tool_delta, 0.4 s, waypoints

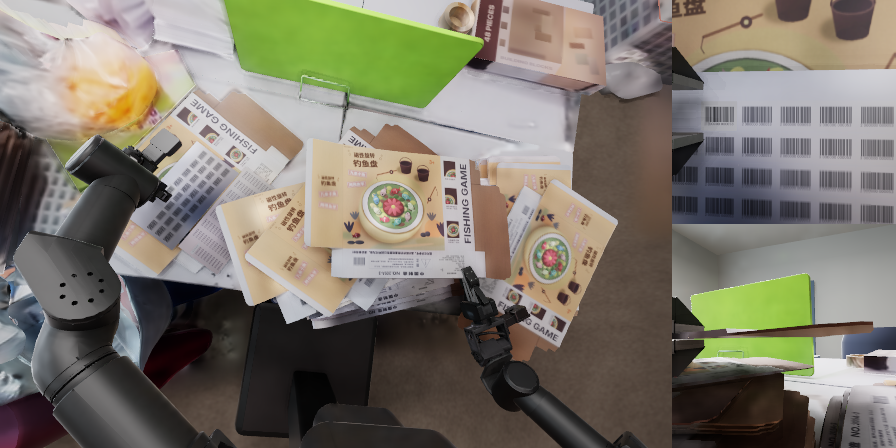R 485 787 -23, -29 1 96, -1 100 -2, 4. L -326 894 191, 0 100 0, 81 0 -59, 33. Camera 939, 16 98 13, 99 -17 0

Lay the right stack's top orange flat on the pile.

R498490598503443499496 L500500500500500500501
